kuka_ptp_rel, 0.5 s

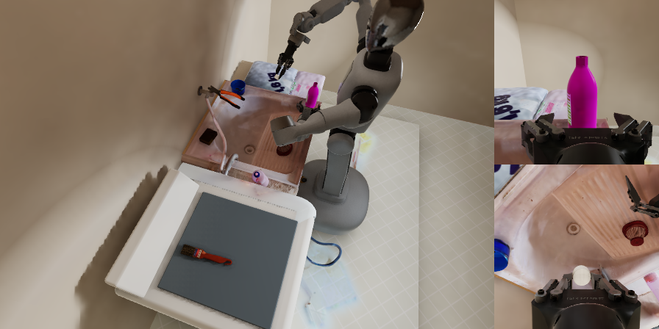R joints 66 33 -99 119 -67 45 3, 428 -97 236, 25 51 -83, -78 61 15, 29. L joints 161 50 -65 -121 -53 -30 -9, 220 -114 87, -1 -97 -23, -100 1 -1, 96. Camera 185 1154 1261, 18 -52 -84, -95 -32 0

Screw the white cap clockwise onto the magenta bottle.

R: PTP_REL {A1 0.10, A2 0.03, A3 -0.11, A4 -0.03, A5 0.04, A6 -0.05, A7 0.08}
R: GRIP(17.7)
L: PTP_REL {A1 2.99, A2 11.05, A3 -3.80, A4 3.62, A5 -5.01, A6 1.24, A7 -5.72}
L: GRIP(91.2)
